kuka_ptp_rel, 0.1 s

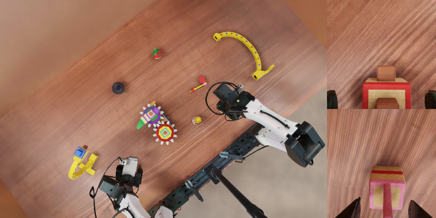R joints 8 72 35 -51 -1 84, 173 -221 56, 0 1 -100, -97 -25 -1, 40. L joints 24 83 28 -24 28 70, 230 264 28, 34 -37 -86, -74 -67 -1, 65. Camera 253 65 1273, 7 -6 -100, -61 -79 0

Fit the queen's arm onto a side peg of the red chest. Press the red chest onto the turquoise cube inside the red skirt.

R: PTP_REL {A1 0.03, A2 -0.20, A3 0.18, A4 -0.35, A5 0.00, A6 0.04}
R: GRIP(39.3)
L: PTP_REL {A1 0.02, A2 -0.02, A3 0.12, A4 -0.13, A5 -0.01, A6 -0.04}
L: GRIP(65.4)
